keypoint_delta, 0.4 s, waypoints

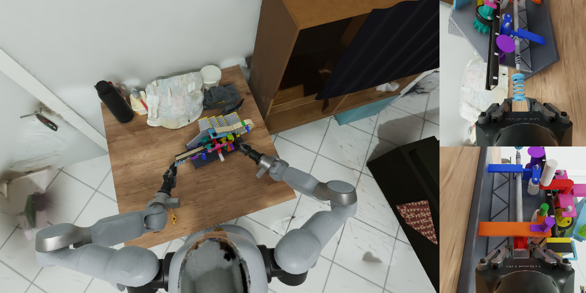R 49 1180 489, -81 -3 59, 1 -100 -4, 24. L -239 1173 346, 15 43 89, 19 87 -45, 27. Camera 1264, -1 93 36, 100 1 0

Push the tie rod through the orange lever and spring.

R501501501498474497498522499 L505500504492479512502526488
